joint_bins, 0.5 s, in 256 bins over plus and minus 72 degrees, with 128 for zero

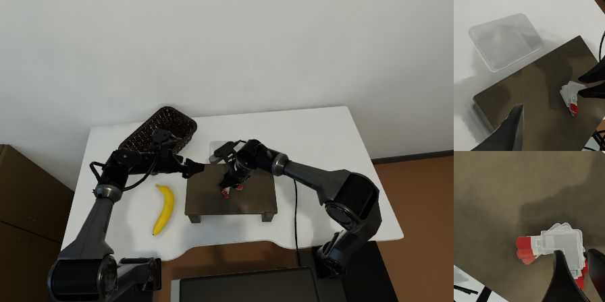R joints 49 97 -72 2 58 12, 247 -10 148, 12 17 -98, 59 -80 -6, 24. L joints -7 76 -55 -51 59 45, 274 124 247, 28 -71 -65, -58 -67 47, 100. Camera -108 25 924, 52 -2 -85, -7 -100 -2

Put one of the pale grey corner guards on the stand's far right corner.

128 128 128 128 128 128 60 128 128 128 128 128 128 255
